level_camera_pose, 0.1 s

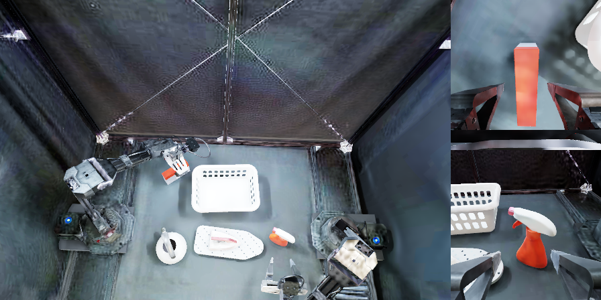R 239 1102 97, 8 32 94, 100 1 -9, 61. L -178 1171 485, 1 100 1, 58 0 -81, 61. Camera 1245, 3 90 44, 100 -3 0
R560775274508532594600501491061 L456793371501600501558500419061

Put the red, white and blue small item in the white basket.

R560775274508532594600501491062 L455796370500600499558499419062
